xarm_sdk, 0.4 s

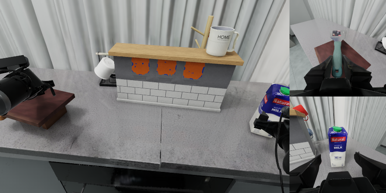R 342 -414 140, 93 -32 -18, -33 -94 0, 99. L 316 445 190, 59 62 -52, 72 -69 -2, 27. Camera -103 -1 503, 81 8 -58, 11 -99 2
right.set_servo_cartesian([342.0, -414.4, 140.3, 179.6, -79.9, -18.8])
right.set_gripper_position(847)
left.set_servo_cartesian([316.2, 445.3, 190.0, -177.7, -58.8, 44.1])
left.set_gripper_position(226)

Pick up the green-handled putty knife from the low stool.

right.set_servo_cartesian([342.7, -412.0, 140.3, 181.5, -79.6, -20.6])
right.set_gripper_position(815)
left.set_servo_cartesian([321.6, 424.4, 197.2, -155.1, -61.7, 7.4])
left.set_gripper_position(0)
